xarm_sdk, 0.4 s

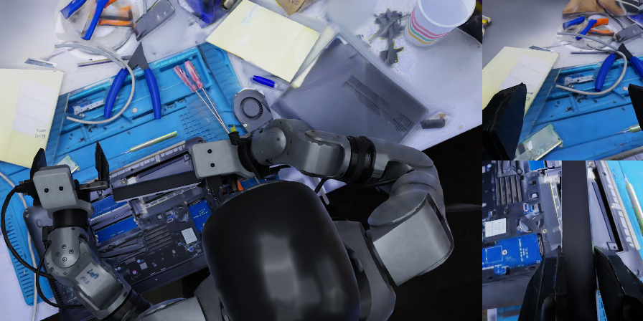R 192 47 61, 10 72 -68, 99 -16 -3, 22. L 296 217 96, 92 -24 -32, -25 -97 1, 80. Camera 51 39 1032, 14 -6 -99, -38 -92 0
right.set_servo_cartesian([192.1, 47.3, 61.1, -177.7, -46.8, 78.9])
right.set_gripper_position(234)
left.set_servo_cartesian([295.8, 216.8, 95.7, 177.3, -71.4, -11.7])
left.set_gripper_position(850)

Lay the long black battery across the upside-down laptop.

right.set_servo_cartesian([189.5, 89.3, 52.3, -178.7, -46.9, 87.7])
right.set_gripper_position(0)
left.set_servo_cartesian([295.8, 216.8, 95.8, 177.3, -71.5, -11.7])
